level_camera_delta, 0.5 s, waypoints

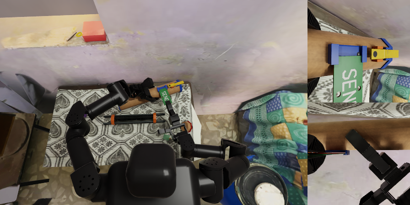R 85 1007 378, -30 0 95, 0 -100 0, 3. L 11 1059 467, 67 71 22, 32 0 -95, 78. Camera 1153, -1 94 35, 100 1 0

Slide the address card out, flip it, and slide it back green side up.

R495500513500500500497 L500500500500500500484
